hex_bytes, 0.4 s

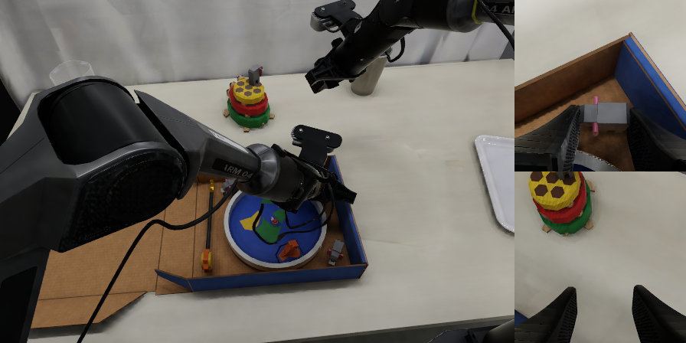R 125 378 526, -33 85 41, 82 4 57, 41. L 106 507 383, 30 76 58, 89 0 -45, 35. Camera 548, -1 78 63, 100 2 0

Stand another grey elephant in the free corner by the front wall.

A517679768948F06E195181E80F7F37DF813808FF4
